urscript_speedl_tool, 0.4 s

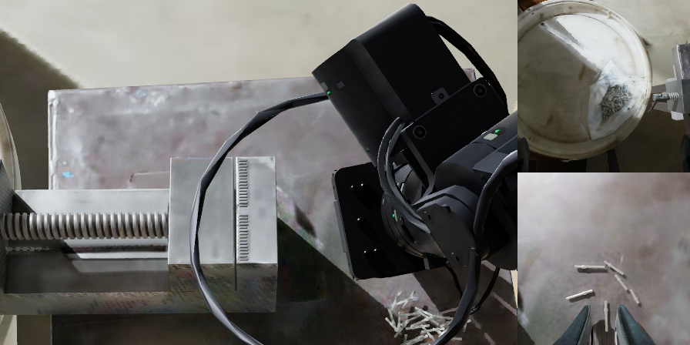R 95 687 333, -8 91 40, 98 -1 21, 17. L -348 397 276, 2 87 49, 100 -1 -2, 98. Camera 707, 1 88 47, 100 -1 0

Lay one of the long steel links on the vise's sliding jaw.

speedl(in_tool([-0.013, 0.001, 0.008, -0.02, 0.01, 0.01]), a=5) # right
rq_move(213) # right
speedl(in_tool([0.000, 0.000, 0.000, 0.00, 0.00, 0.00]), a=5) # left
rq_move(0) # left
